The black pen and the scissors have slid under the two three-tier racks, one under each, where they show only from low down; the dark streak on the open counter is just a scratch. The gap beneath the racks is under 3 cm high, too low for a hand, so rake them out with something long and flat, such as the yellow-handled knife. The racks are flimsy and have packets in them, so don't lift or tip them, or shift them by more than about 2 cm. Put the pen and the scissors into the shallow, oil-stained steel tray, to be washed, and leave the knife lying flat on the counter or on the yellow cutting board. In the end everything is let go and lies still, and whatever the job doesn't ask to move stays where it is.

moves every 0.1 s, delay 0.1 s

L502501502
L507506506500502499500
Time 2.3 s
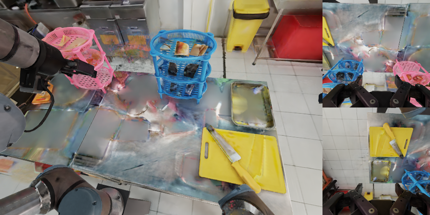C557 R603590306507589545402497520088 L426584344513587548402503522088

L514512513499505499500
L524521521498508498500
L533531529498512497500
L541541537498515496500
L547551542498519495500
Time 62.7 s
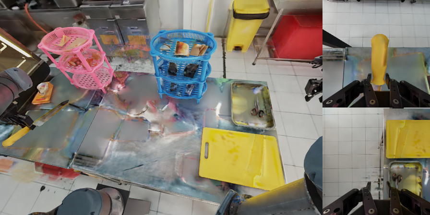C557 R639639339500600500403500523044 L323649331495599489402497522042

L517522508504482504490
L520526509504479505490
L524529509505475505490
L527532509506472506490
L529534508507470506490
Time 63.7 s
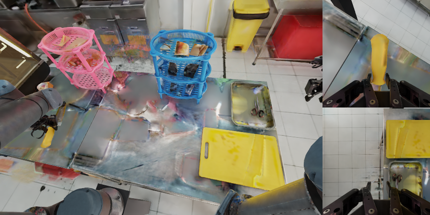C557 R639639339500600500403500523044 L338666335489599497406488467042

L535535496510465504490
L534533494510465503490
L533530493510467502490
L531527491510468501490
L528525491510471501490
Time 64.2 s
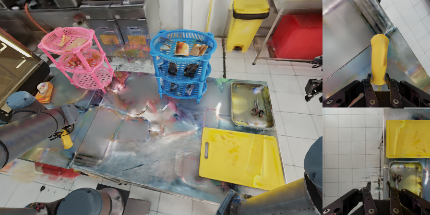C557 R639639339500600500403500523044 L349677333485599502425491434042

L525522490509473501490
L522519491508477500490
L519515492507480500490
L515512493506484500490
L511508495504489500490
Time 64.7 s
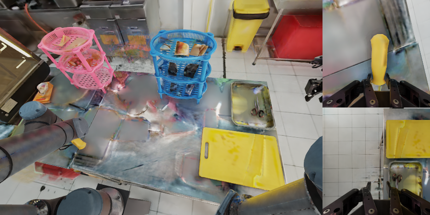C557 R639639339500600500403500523044 L356683330484598507446497416042

L507505497503493500490
L504503499501496500490
L502501500
hold
hold
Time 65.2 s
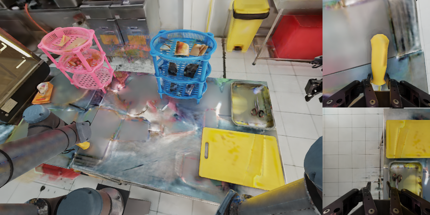C557 R639639339500600500403500523044 L358685329483598509453500412042

hold
hold
L500500500500500500540
L500500500500500500540
L500500500500500500540
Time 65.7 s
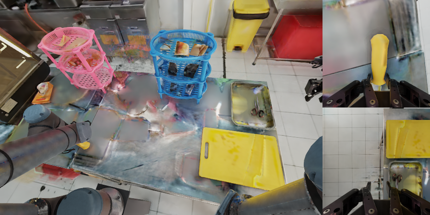C557 R639639339500600500403500523044 L358685329483598508453499412042

L499500500500500500540
L499500500500500500540
L499500500500500500530
L499487501500500500516
L499475502500500500506
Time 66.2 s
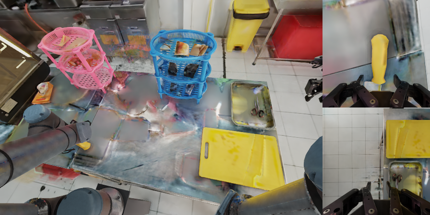C557 R639639339500600500403500523044 L358685329483598508453499412082

L491462515501500500506
L484453528
L477450542
L472449551
L468449557
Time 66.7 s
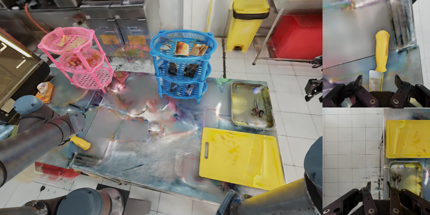C557 R639639339500600500403500523044 L355674335483598509453500412088

L467451559
L466451560
L465452561
L468456556
L471460551
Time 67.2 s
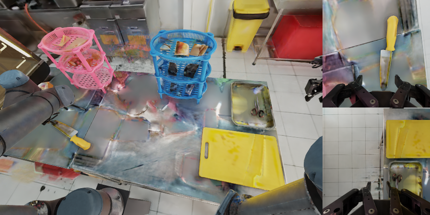C557 R639639339500600500403500523044 L345659353483598509453500412088

L476468542
L481474534
L487483523
L492489514
L495494507
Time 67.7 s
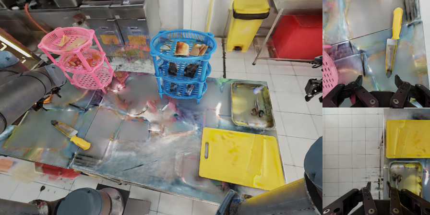C557 R639639339500600500403500523044 L339649365483598509453500412088

L498498503
hold
hold
hold
L501510507499499499500
L504537523497498495500
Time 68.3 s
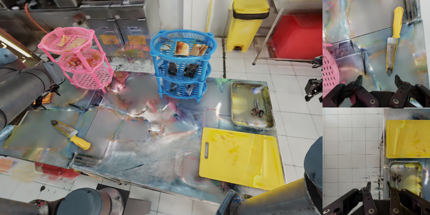C557 R639639339500600500403500523044 L338648367483598509453500412088

L509572541495495490500
L515605554494493486500
L514591546495494488500
L516598543495493487500
L515583532495494490500
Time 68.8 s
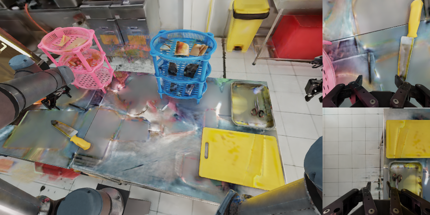C557 R639639339500600500403500523044 L340669378492600504457500410088

L511561522497496492500
L508540514498497495500
L505522508499499497500
L503511504
L502505502
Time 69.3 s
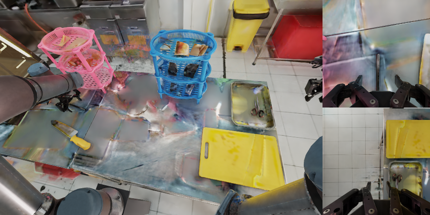C557 R639639339500600500403500523044 L343686384500600500461500408088

L501502501
hold
hold
hold
hold
L500499500500500501460
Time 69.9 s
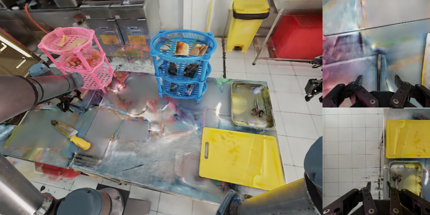C557 R639639339500600500403500523044 L344687384501600500461500408088

L500499500500500501460
L500499500500500501460
hold
L500499499500500500460
L500499499500500500460
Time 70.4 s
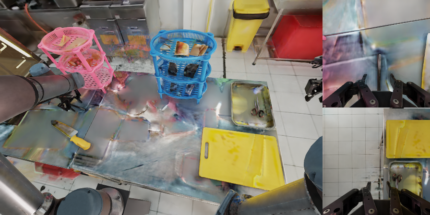C557 R639639339500600500403500523044 L344687385500600500461500408058

L500500500500500500460
L500500500500500500460
L500500500500500500460
L500500500500500500468
L502487499500500500482
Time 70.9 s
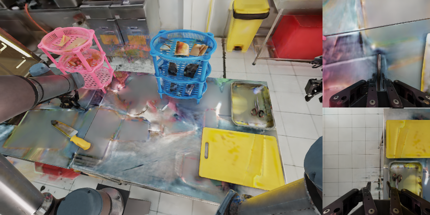C557 R639639339500600500403500523044 L344687385500600500461500408014

L504473499500500500491
L520460494500502500491
L535452491500505500491
L539460490500506500492
L538473489500506500492
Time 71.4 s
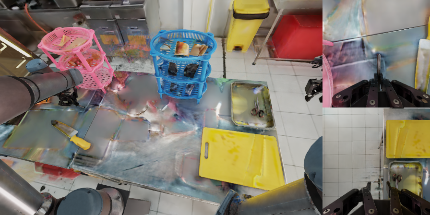C557 R639639339500600500403500523044 L348678383500600500459500409009

L533485490500505500492
L528493492500505500492
L526497492500505500492
L525498493500505500492
L524499493500505500492
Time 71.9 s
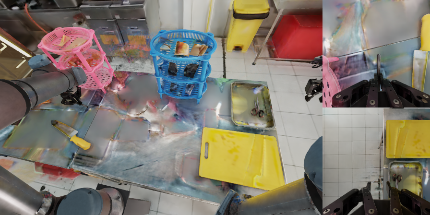C557 R639639339500600500403500523044 L358673380500600500454500411009

L523499494500504500492
L523500494500504500492
L523500494500504500492
L523500494500504500492
L523500493500504500492
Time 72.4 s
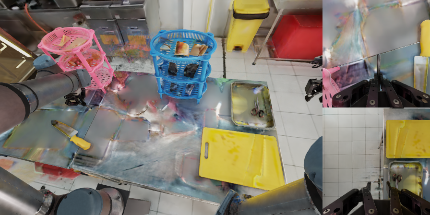C557 R639639339500600500403500523044 L365673378500600500450500413009

L524500493500504500492
L524500493500504500492
L524500493500505500492
L522500494500504500492
L522500494500504500492
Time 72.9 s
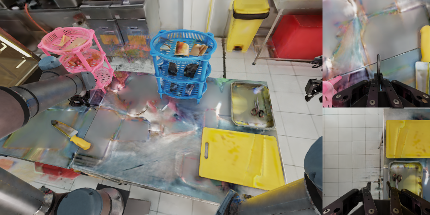C557 R639639339500600500403500523044 L372673376500600500446500416009

L523500494500504500492
L523500494500504500492
L524500493500505500492
L524500493500505500492
L524500493500505500492
